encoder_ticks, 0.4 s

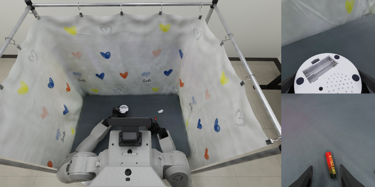R joints 27 -19 8 119 9 -38 33, 383 -133 41, 54 48 -69, 66 -75 -1, 37. L joints -3 35 -31 -97 28 1 9, 541 99 51, 75 -61 -26, -63 -78 4, 85. Camera -87 -35 1385, 52 -2 -86, -1 -100 2
2352,1826,2142,3405,2154,1615,2429,37,2016,2447,1695,946,2372,2065,2145,85

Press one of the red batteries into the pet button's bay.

2352,1826,2141,3405,2154,1615,2428,38,2022,2437,1685,976,2361,2039,2152,45
